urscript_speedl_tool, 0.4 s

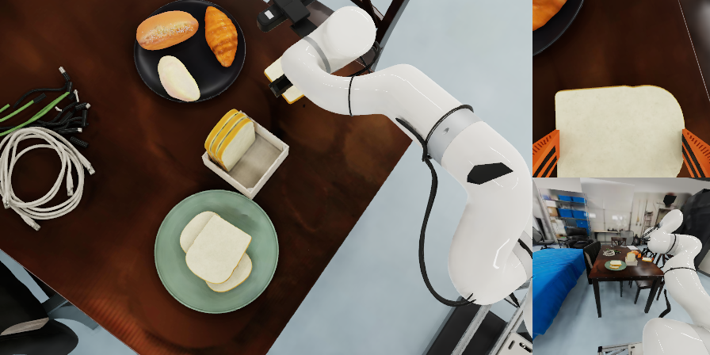R 69 1383 589, -18 96 23, 80 0 60, 119. Camera 1429, 0 97 25, 100 0 0

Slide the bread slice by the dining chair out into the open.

speedl(in_tool([-0.124, 0.017, -0.047, 0.15, -0.06, -0.38]), a=5)
rq_move(45)
